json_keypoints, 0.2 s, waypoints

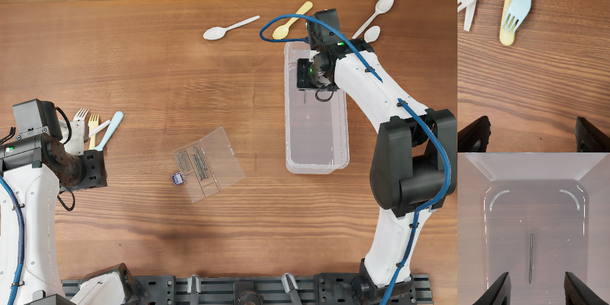R 470 -170 75, 33 -2 -94, -4 -100 1, 38. L 228 315 146, 15 3 -99, 16 -99 0, 60. Camera 33 31 901, 30 0 -95, -2 -100 -1
{"right": {"points": [430.8, -168.0, 188.2, 471.3, -141.3, 74.7, 469.1, -199.1, 75.0]}, "left": {"points": [209.4, 312.4, 264.5, 234.1, 276.1, 146.0, 221.5, 354.9, 146.0]}}

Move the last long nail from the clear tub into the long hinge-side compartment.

{"right": {"points": [431.2, -168.6, 178.1, 471.0, -140.6, 64.6, 468.9, -198.5, 64.4]}, "left": {"points": [209.5, 311.3, 264.6, 234.4, 275.9, 145.7, 221.2, 355.1, 146.4]}}
